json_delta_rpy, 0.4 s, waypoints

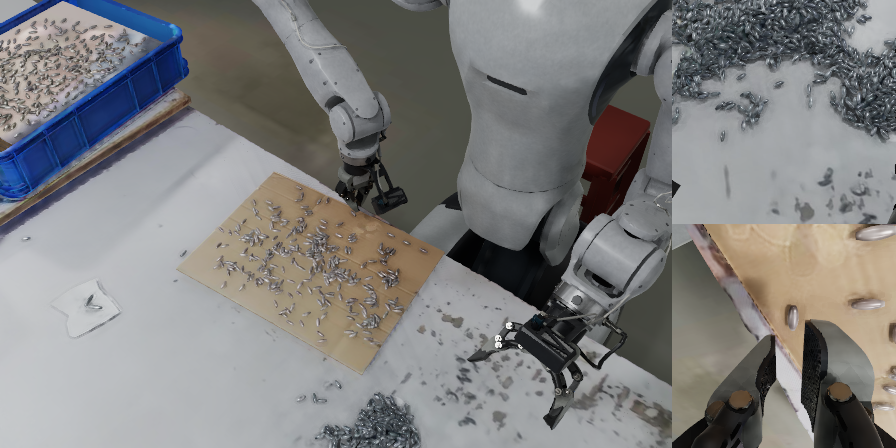R 138 -258 36, -1 0 -100, 95 -32 -1, 14. L 458 244 246, 79 -11 -60, -15 -99 -1, 121. Camera 937 313 1069, -52 -41 -75, -63 78 1

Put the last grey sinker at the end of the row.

{"right": {"position": {"x": 1.5, "y": -2.8, "z": -22.7}, "rotation": {"roll": -0.1, "pitch": 0.0, "yaw": -0.7}}}
